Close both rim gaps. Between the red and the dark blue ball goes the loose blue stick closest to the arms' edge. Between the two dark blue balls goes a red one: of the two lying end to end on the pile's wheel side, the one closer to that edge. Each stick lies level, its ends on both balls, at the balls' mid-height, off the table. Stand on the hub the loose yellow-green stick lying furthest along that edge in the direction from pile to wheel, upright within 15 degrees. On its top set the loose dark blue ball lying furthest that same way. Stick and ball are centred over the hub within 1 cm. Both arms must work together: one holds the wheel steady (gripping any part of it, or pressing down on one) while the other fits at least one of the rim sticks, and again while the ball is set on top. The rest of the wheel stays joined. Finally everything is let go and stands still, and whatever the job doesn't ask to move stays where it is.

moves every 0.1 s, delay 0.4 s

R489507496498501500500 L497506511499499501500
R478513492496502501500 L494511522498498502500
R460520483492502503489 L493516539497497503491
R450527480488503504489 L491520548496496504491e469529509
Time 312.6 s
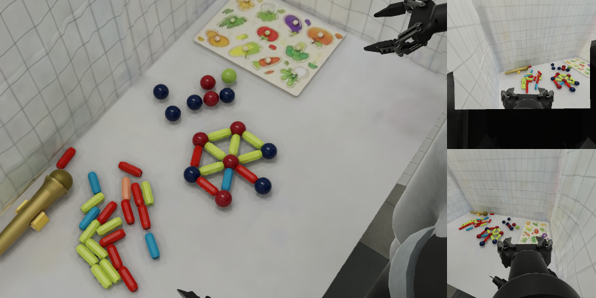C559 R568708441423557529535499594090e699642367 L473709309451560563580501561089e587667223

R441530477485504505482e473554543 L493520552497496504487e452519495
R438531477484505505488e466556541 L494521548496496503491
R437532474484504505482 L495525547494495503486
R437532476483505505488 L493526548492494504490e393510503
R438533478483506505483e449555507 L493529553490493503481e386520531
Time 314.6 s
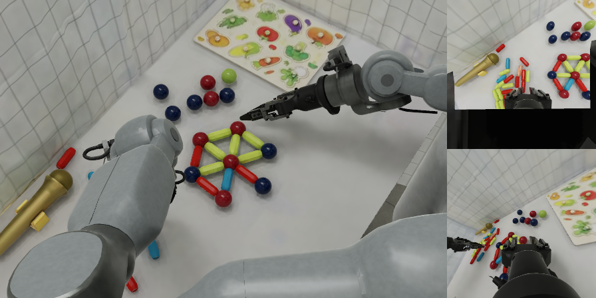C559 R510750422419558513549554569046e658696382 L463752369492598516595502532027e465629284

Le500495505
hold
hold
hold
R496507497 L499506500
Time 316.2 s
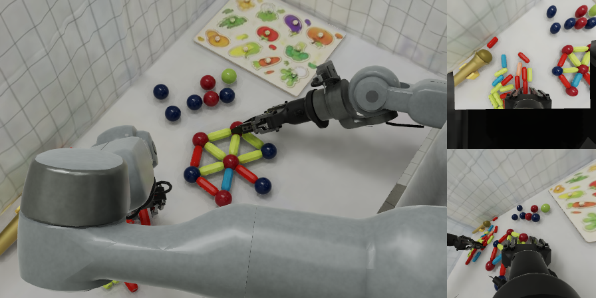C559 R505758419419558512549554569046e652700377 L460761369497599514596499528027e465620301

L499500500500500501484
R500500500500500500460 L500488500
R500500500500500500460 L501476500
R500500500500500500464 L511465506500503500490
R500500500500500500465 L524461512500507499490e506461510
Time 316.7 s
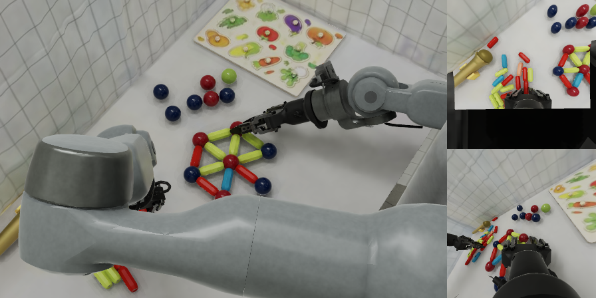C559 R505758419419558513549554569046e652700377 L459761368496599513596500528017e466617304

R500500500500500500465 L545472521501510499490e509467525
Re498501495 L555487524500512500490
Re498501494 L565498523499514499490
L563499526500514499490
L563501526500514499490
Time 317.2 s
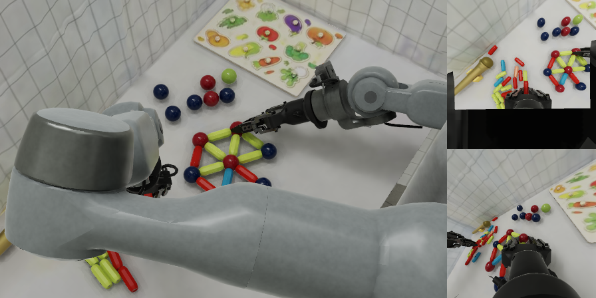C559 R505758419419558513549554569035e651700377 L465748372497599514598500522017e467607305

L563501526500514499490
L562501526500513499490
L559502525500511500490
L550507520500509500490
L543510517500507499490e509524520
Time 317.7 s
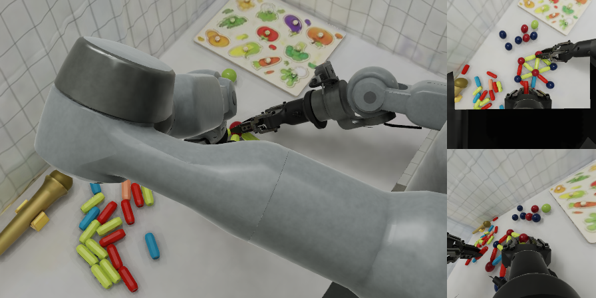C559 R505758419419558513549554569035e651700376 L495746384500599514600500498017e472605321

L522515510500503499490e502527509
L510518506500502499490
L501512501
L501505500
hold
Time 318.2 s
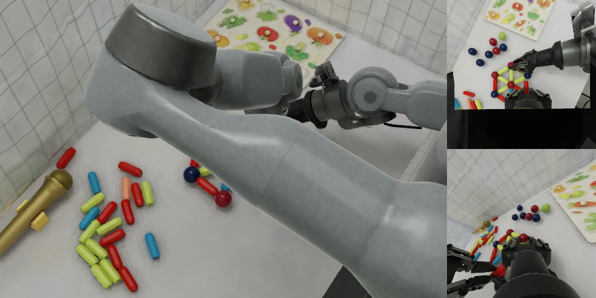C559 R505758419419558512549554569035e651700376 L520749394502599513598500482017e479610336

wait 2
L500508500
L499515499
L500515498
L500511499e498515497
L500505501e497511496
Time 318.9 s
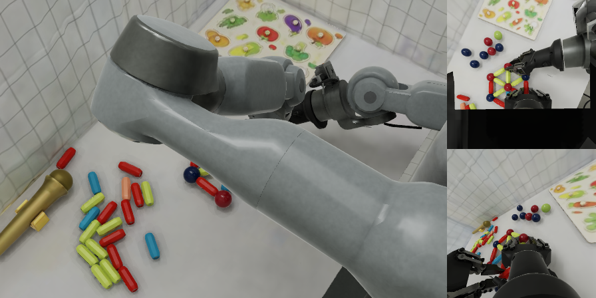C559 R505758419419558513549554569035e651700376 L521753395503599513598500481017e479616337

hold
hold
hold
hold
L498502501
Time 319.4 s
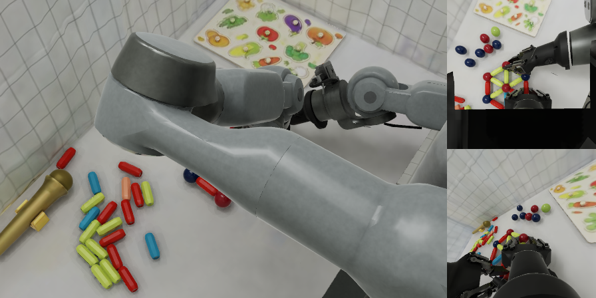C559 R505759419419558513549554569035e651700376 L521758394503599513598499481017e479621337

L498504501
L498503501
L499502500
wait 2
L499500500500499500514
L499500500500499500510
L500500500500500500508
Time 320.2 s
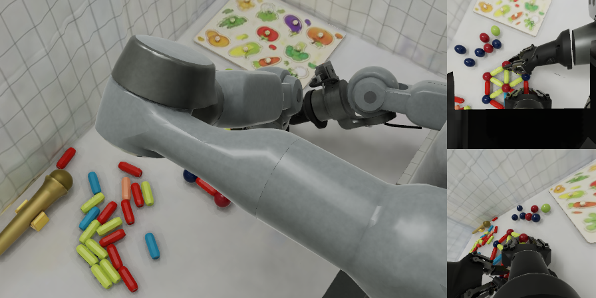C559 R505758420419558513549554569035e651700376 L521759394503599513598499481017e479622337

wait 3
L501487500
L500475500500499500500
L487465492502496501500
L477462482502493501500
L463475469503490500500
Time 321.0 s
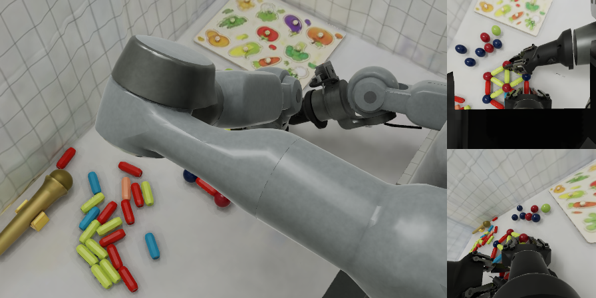C559 R505758420419558513549554569035e651700376 L520758394503599513598499481026e478621335

L455488464504488500500
L449499456502486500500
L450500458503486500500
L449501458504485500500
L449501457503485500500
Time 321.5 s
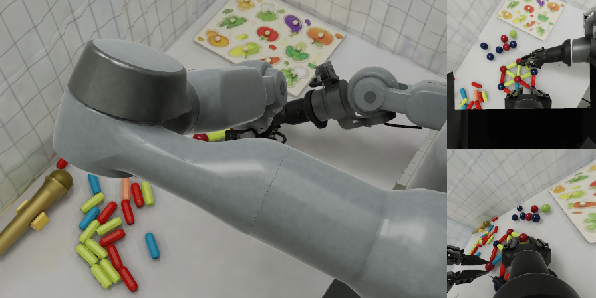C559 R505758420419558513549554569035e651700376 L508745387500598517600501493026e472610322

L451501459503486501500e498494450
L451501461503487501500
L459505466502490500500
L462508473502492501500
L477514485502494501500
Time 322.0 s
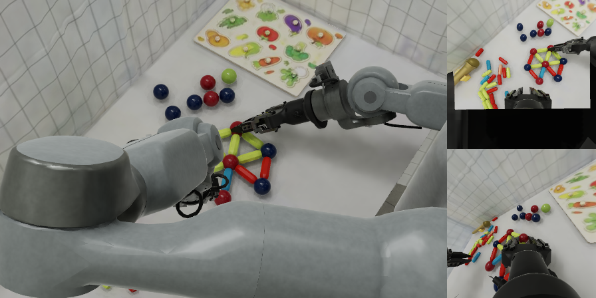C559 R505758420419558513549554569035e651700376 L482745366495597523598500519026e465607294

L489518492501496500500
L498513497
L498504499
hold
hold
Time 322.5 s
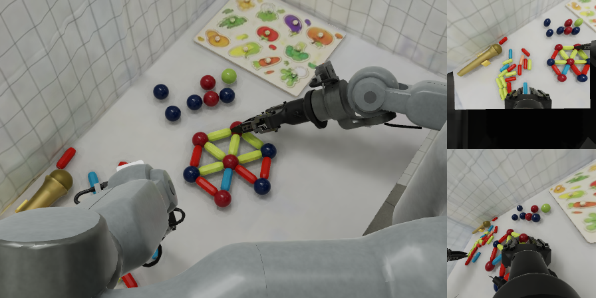C559 R505758420419558513549554569035e651700376 L465749354491596526594500534026e465608280

hold
L500507501
L500514501500499500500
L500518500
L499517500
L499514500
L499511500
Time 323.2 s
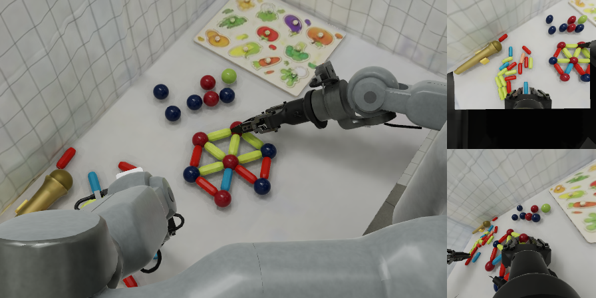C559 R505758420419558513549554569035e651700376 L464753353491596526594500535026e465611281

L499508500
L499505500
L500502501500500501474
L500501501500500501474
L501500501500500500484e500503496
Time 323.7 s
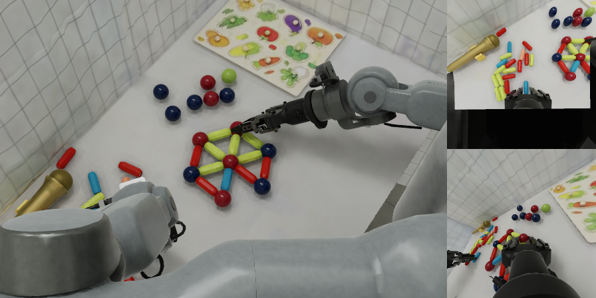C559 R505758420419558513549554569035e651700376 L464760353491596525594499535026e464615284

L501500500500500499484e500503496
L500500499500500500484
L500488500
L500476500500502500490
L509466507500513500490
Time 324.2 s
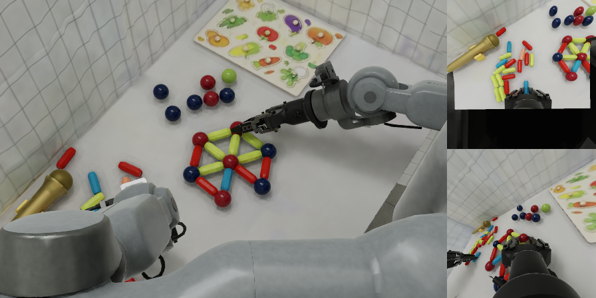C559 R505758420419558513549554569035e651700376 L464761353491596526593500535017e464615283

L517463511500524500490
L528473518500530499490
L532485521500532500490
L535495521500533500490
L533498520500533500490
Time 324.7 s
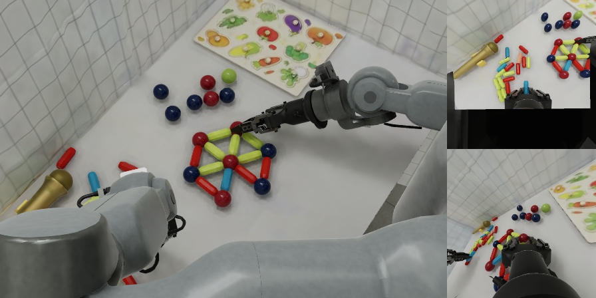C559 R505758420419558513549554569035e651700376 L466752355493596526597500523017e465610283

L531500519499533500490
L529500520500532500490
L528500521500532500490e504502531
L529500520500532500490e505504530
L532501524501531500490
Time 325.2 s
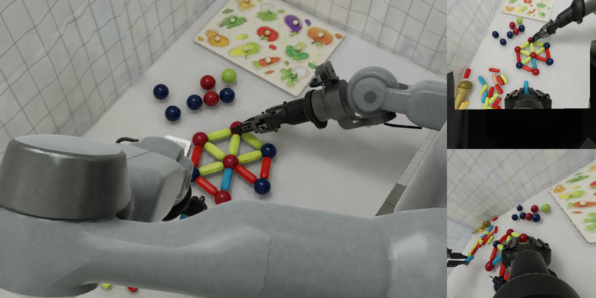C559 R505758420419558513549554569035e651700376 L484746364510596525593500464017e466602296

L533502524500531500490
L530506522500527500490
L525509521500522501490e503522520
L515515512500513500490e496529504
L508517509501506499490
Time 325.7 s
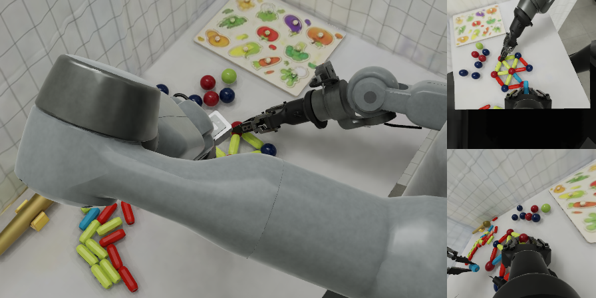C559 R505758420419558513549554569035e651700376 L500746374523596515558500418017e470602313

L500511503
L500504502e498507497
Le497505495
hold
hold
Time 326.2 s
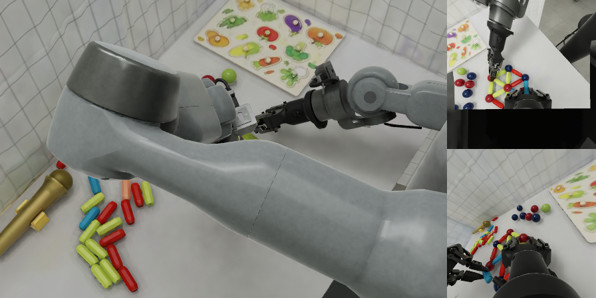C559 R505758420419558513549554569035e651700376 L509752380526596508532500405017e472610323

hold
hold
hold
hold
hold
L498507500
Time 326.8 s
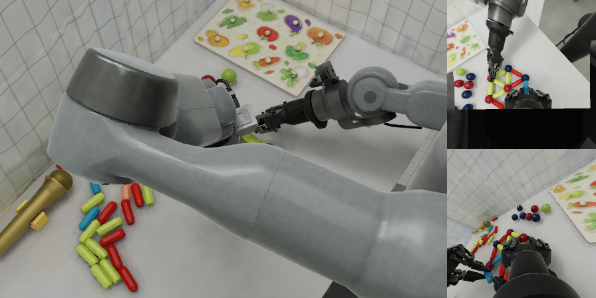C559 R505758420419558513549554569035e651700376 L509753380526596508532500405017e472611323

L496514500
L497515499
L500511499e495519491
L500505500e495515490
L501502500
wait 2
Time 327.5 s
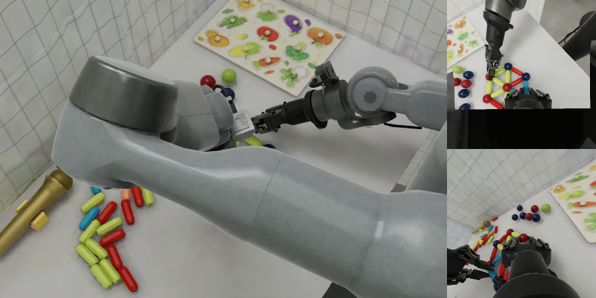C559 R505758419419558513549554569035e651700376 L508757380525596508531500405017e472615323

L500503499500502500490
L500505499
L500504499
L500502498e499505497
Le498504496
hold
